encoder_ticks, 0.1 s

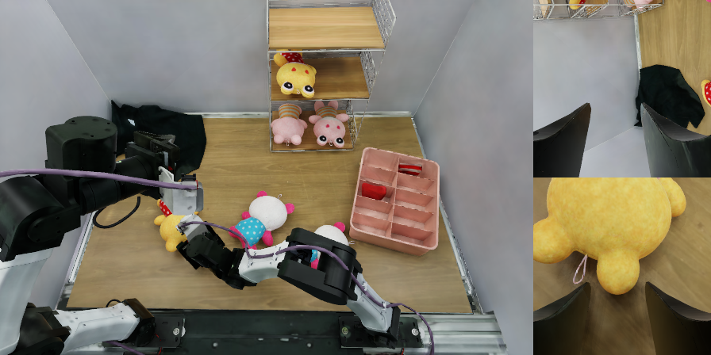R joints 72 125 69 26 22 11, 232 190 29, 62 63 -47, 72 -69 1, 54. L joints -39 71 111 -70 -1 77, 252 150 449, 68 -54 -50, -53 12 -84, 50. Camera -97 -38 907, 54 2 -84, 0 -100 -2
2862,3466,2828,2341,2302,2174,54,1599,2857,3314,1251,2042,2923,50

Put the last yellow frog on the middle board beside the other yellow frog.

2856,3465,2847,2362,2298,2166,54,1599,2857,3314,1251,2042,2923,50
